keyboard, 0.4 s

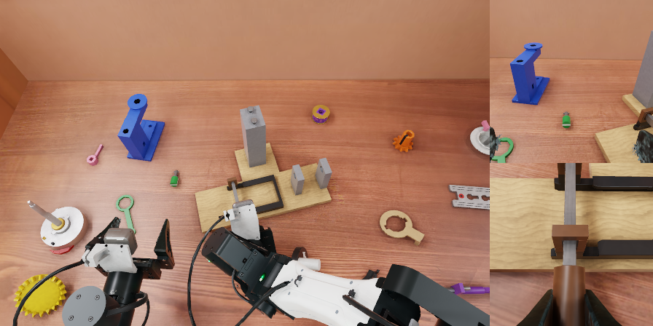R -45 704 228, -16 70 70, 97 0 23, 19. L -230 579 201, 6 14 99, 100 0 -6, 92. Camera 754, -5 87 49, 100 6 0

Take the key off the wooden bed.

R> d2 s10 x19
